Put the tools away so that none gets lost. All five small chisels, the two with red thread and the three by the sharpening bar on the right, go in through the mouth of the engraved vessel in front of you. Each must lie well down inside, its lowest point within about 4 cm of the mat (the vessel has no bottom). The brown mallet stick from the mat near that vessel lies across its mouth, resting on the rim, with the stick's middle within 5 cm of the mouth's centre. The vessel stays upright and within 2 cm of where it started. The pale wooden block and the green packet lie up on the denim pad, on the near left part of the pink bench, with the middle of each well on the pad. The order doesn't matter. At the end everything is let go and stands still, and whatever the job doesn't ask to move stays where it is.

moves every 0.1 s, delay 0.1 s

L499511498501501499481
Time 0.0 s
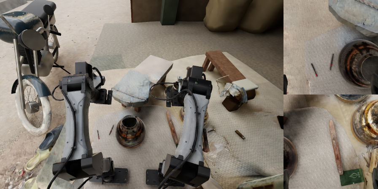C548 R547625346503588547600499495098 L448624350501588548600501495098

L498523497503503499481
L499533493504505498473
L500533490506506498481
L503527490506507497491
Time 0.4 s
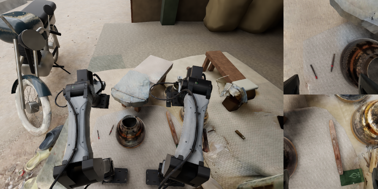C548 R547625346503588547600499495098 L447636350502587549600501494062

L504528491507507497480
L504531493507507497480
L504532492507507497491
L505533492507508497481
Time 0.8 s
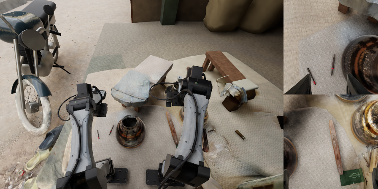C548 R547625346503588547600499495098 L446648347506584553599500490043

L505534492507508497481
L506532492507508498491
L506532493508508498500
L505533493510508498500
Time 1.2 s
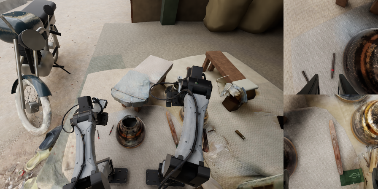C548 R547625346503588547600499495098 L446661345509581558599499485024

L505529493509507498500
L506530494508507498500
L506531496509508499500
L506530496508507499500
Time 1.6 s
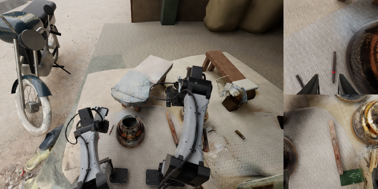C548 R547625346503588547600499495098 L445674343512576563598501481024

L507530495505507498500
L507526498505506498500
L506524498504505497500
L506521498502504497500
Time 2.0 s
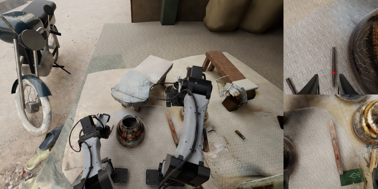C548 R547625346503588547600499495098 L446684342514574566597502477024

L505515498502503497500
L504511500502503498500
L504509501502502498500
L504508500502502498500
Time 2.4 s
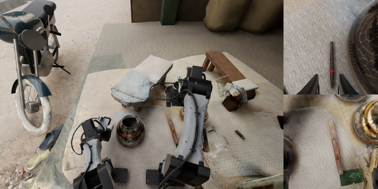C548 R547625346503588547600499495098 L446690341516574566597501476024

L504507500502502498500
L503507501502502498500
L503507501502502498500
L503506500501502498500
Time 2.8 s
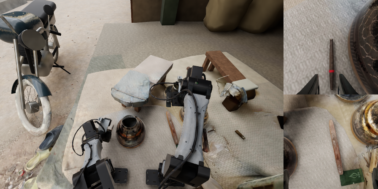C548 R547625346503588547600499495098 L446693341516574566597501476024

L504503500
L504500501
L504498501
L504498501
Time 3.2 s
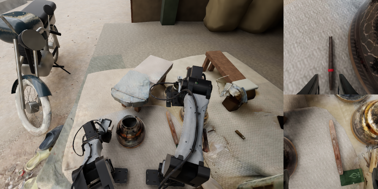C548 R547625346503588547600499495098 L447695341516574565597500476024

L504498501
L503498501
L503498501
L503498502
L503498502
L504498501
L504498501
L504497501
L503497501
L503497502
L503497502
L503497501
L503497501
L503497502
L503497502
L503497502
L503497502
L503497502
L503497501
L502498501
L501499501
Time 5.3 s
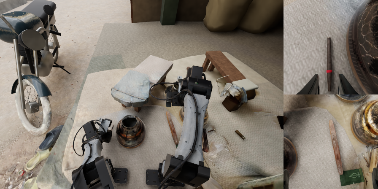C548 R547625346503588547600499495098 L447694341518573566597499475024

L501499500
hold
hold
L500502499500499500500
L500504498500497500500
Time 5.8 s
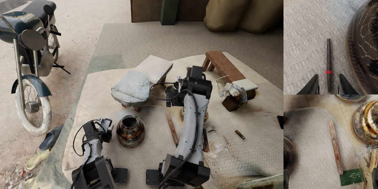C548 R547625346503588547600499495098 L447694341518573566597499474024

L500507499
L499509499
L498511499
L499514498
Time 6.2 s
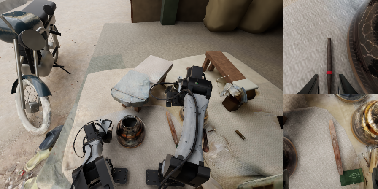C548 R547625346503588547600499495098 L447696341517571568597500476024

L499514497498498500500
L499514497
L499513497
L499511498498498500500
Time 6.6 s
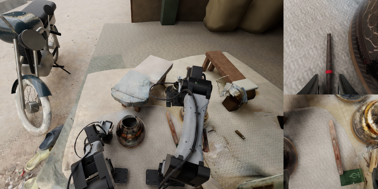C548 R547625346503588547600499495098 L447700341517571568597500476024

L500512494495498499500
L500514490493497499500
L500512490493497499481
L500512490493497499481
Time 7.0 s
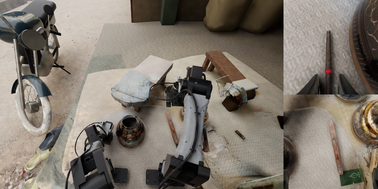C548 R547625346503588547600499495098 L447701341517571568597500476018

L500512490493497500493
L500512491494497500500
L499512491494497500500
L500513490493497499500
L497498498497498501500
L494484506501498502500
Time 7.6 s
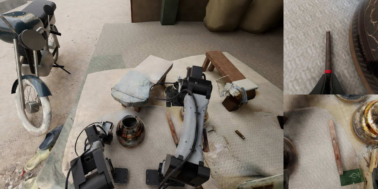C548 R547625346503588547600499495098 L447701341517571568597499476007

L493476507502498503500
L492471509503498503500
L491467512505498504500
L491467512505498504500
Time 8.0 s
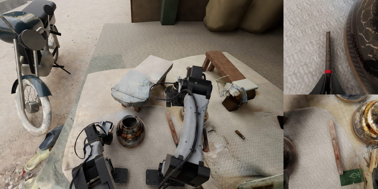C548 R547625346503588547600499495098 L448697340518573566597498476007

L492473510504498503500
L492478510503498503500
L494485508502498503500
L494490506501498502500
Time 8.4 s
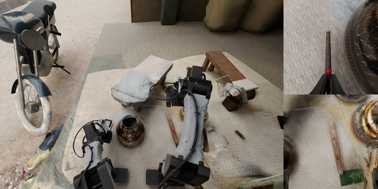C548 R547625346503588547600499495098 L448693340518572567597499476007

L495494505
L496496503500498501500
L496498502
L496498503
L496498503
L497498502
L497498502
L496498502
L496498502
L496498502
L497498502
L497498502
L497498502
L497498502
L497497502
L497497502
L497497503
L497497503
L497497502
L497497503
L497497503
L497497502
L497497502
L497497503
L497497503
L497497503
L497497502
L497497502
L497497503
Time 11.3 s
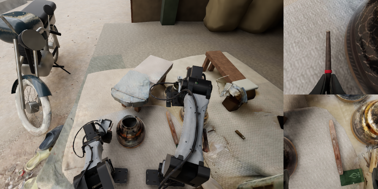C548 R547625346503588547600499495098 L448694340517573567597499477007

L498497503
L496476504502502503495
L494455506503504505495
L496438512503511509495
L500431516502517512506
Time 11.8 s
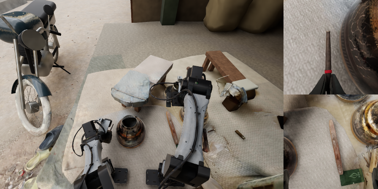C548 R547625346503588547600499495098 L448686339519576563597498474007

L505439512499520512500
L507447511497521513500
L506453510497521513500
L506456510497521513500
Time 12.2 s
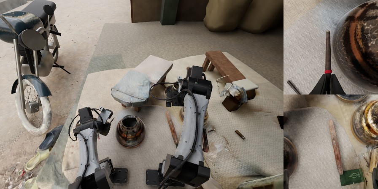C548 R547625346503588547600499495098 L451669341525582552589502455007

L507459508497521512500
L508461508497522512500
L509464506497522512500
L509466506497522512500
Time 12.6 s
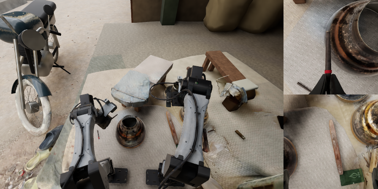C548 R547625346503588547600499495098 L455657342528588539576504436007

L510470504497521512500
L511474503497521511500
L512480500496520511500
L512485500495520511500
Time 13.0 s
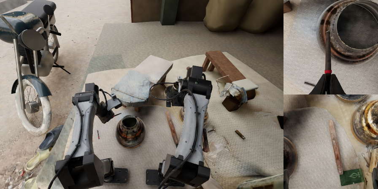C548 R547625346503588547600499495098 L459650341528592527562504422007

L513489499495520511500
L512492499495519511500
L507494500497513508500
L505496500497512507500
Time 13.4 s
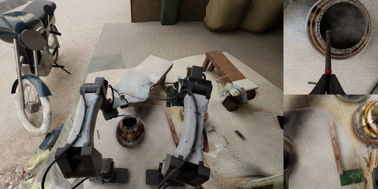C548 R547625346503588547600499495098 L464648340524596514544502410007

L505496500497511507500
L507497500497511507500
L505498501498510506500
L504499501497509506500
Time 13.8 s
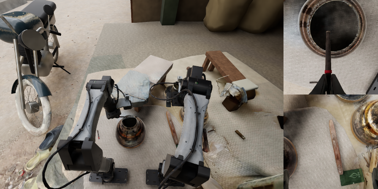C548 R547625346503588547600499495098 L467648340519598506533499406007

L503499502498508505500
L501499501500505503500
L498498499502501501500
L498497498
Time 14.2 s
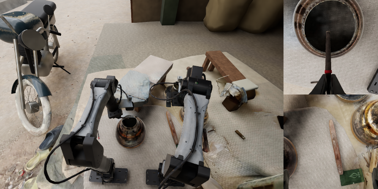C548 R547625346503588547600499495098 L468649340517599502528498404007

L498497497
L498497497
L499497497
L499497496
L499497496
L499497496
L498497496
L498497497
L499498497
L499499497
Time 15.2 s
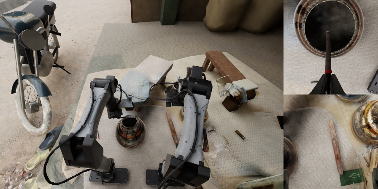C548 R547625346503588547600499495098 L468649340517599503528498404007

L499499497
L499499497
L499499497
L498499497
L498499497
L499499498
L499500498
L499500498
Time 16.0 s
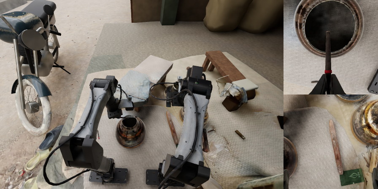C548 R547625346503588547600499495098 L468649340517599504528499404007

L499500498
L499500498
L499500498
L499500498
L499500498
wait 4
L504508501499500503500
L509516502498500507500
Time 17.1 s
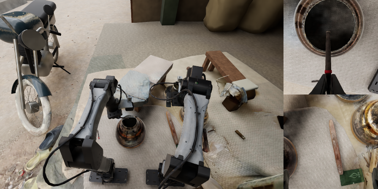C548 R547625346503588547600499495098 L468649339516599504528499404007

L513522504496499511500
L514525506496497513500
L513528509495496515500
L513530509494495516500
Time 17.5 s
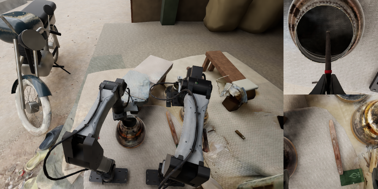C548 R547625346503588547600499495098 L473654339507600501523499403007

L513531510495495515500
L514532510497494513500
L508523507498494509500
L502523504499495506500
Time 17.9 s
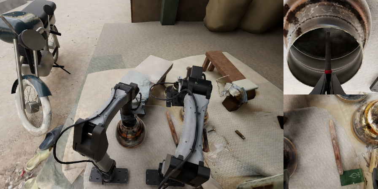C548 R547625346503588547600499495098 L479663341494600496524498403007

L499524504500496504500
L499525503499497503500
L500521502499498502500
L501515502499498502500
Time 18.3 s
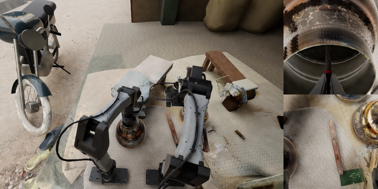C548 R547625346503588547600499495098 L479669342491600497526499404007

L501514501498498502500
L501514502
L501515502
L501515502
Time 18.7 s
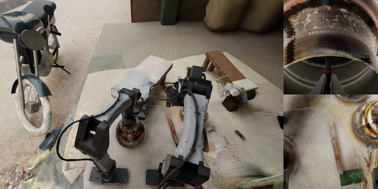C548 R547625346503588547600499495098 L479672342491600496527499404007

L501515502
L501516502
L501513501
L501510501
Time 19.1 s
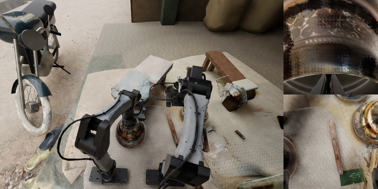C548 R547625346503588547600499495098 L479675342491600496527499404007

L501507502
L501507502499499502514
L501507502499499501507
L501507502
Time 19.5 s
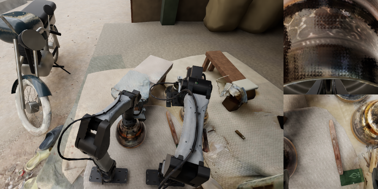C548 R547625346503588547600499495098 L479675341491600496527499404014

L501507502
L501506502
L501506502
L501506502
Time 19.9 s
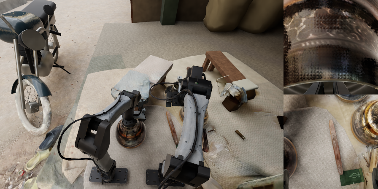C548 R547625346503588547600499495098 L479676342491600496527499404014

L501506502
L501506502
L501506502
L500504501
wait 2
